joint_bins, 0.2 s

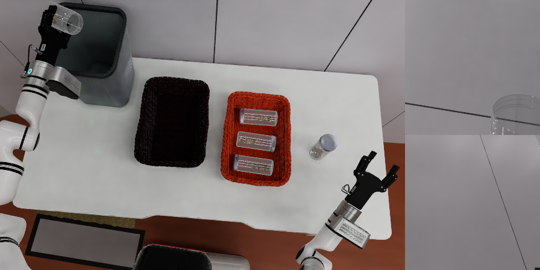R joints 19 120 -53 1 4 -93 18, 390 -490 235, 79 -44 41, -40 -90 -19, 62. L joints -24 -86 -84 -58 159 10 49, 648 385 364, 100 -7 5, 4 -19 -98, 59. Camera 111 -47 1110, 33 4 -94, 11 -99 0

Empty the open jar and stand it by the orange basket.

128 128 128 128 128 128 128 255 128 123 119 130 159 130 174 170
